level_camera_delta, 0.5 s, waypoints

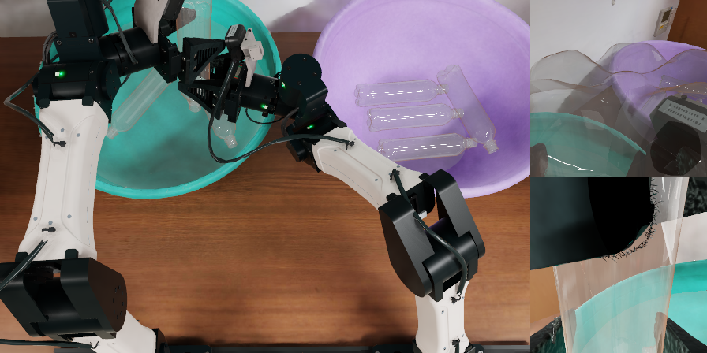R -128 603 417, -97 -9 23, 19 32 93, 49. L -103 539 455, 78 30 55, 60 -10 -79, 77. Camera 900, -2 93 37, 100 2 0

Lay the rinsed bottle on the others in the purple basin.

R530502521500514497457 L488496490499500500501
